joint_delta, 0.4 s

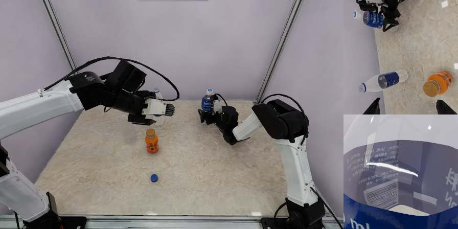R joints 22 129 62 62 0 -1, 539 -185 90, 93 37 -10, 37 -93 1, 93. L joints -52 90 93 -48 -7 60, 279 66 280, 52 -47 -71, -74 16 -65, 58. Camera -173 -1 652, 76 1 -65, 1 -100 -1

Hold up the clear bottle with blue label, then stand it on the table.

R500500501500502501461 L500500500500500500501
